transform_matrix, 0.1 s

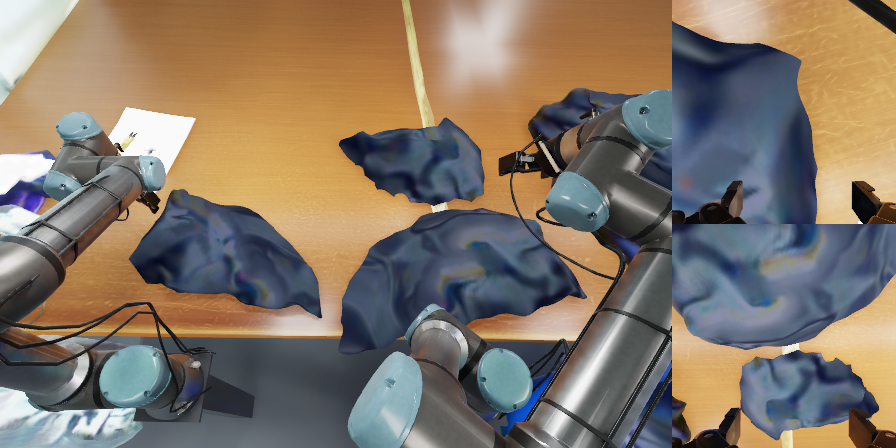R 384 -422 424, 45 4 -89, 1 100 5, 87. L 459 533 151, 0 0 -100, 30 95 0, 88. Camera -100 -21 1004, 51 -1 -86, 1 -100 1
right matrix: -0.893 0.014 0.451 0.384 0.033 0.999 0.036 -0.422 -0.450 0.047 -0.892 0.424; gripper: 0.087
left matrix: -0.955 0.297 -0.003 0.459 0.297 0.955 0.005 0.533 0.005 0.003 -1.000 0.151; gripper: 0.088

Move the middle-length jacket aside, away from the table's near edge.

right matrix: -0.926 0.046 0.374 0.419 0.096 0.989 0.115 -0.364 -0.365 0.142 -0.920 0.399; gripper: 0.088
left matrix: -0.955 0.298 -0.003 0.459 0.298 0.955 0.004 0.533 0.004 0.003 -1.000 0.152
